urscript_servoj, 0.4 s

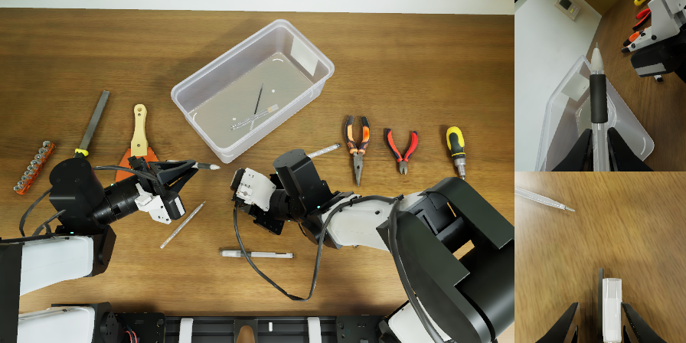R joints 34 101 31 19 -24 -28, 248 11 15, 22 66 -71, 95 -32 0, 27. L joints 0 85 9 58 58 63, 275 111 143, 52 -84 -15, -63 -26 -74, 10. Camera 39 -1 747, 36 -1 -93, 1 -100 1
servoj([0.5997, 1.7654, 0.5389, 0.3282, -0.4266, -0.4869]) # right
rq_move(180) # right
servoj([-0.0008, 1.4862, 0.1636, 1.0154, 1.0147, 1.1038]) # left
rq_move(227) # left

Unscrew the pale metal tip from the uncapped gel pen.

servoj([0.5958, 1.6173, 0.5823, 0.1493, -0.4412, -0.4778]) # right
rq_move(196) # right
rq_move(255) # left
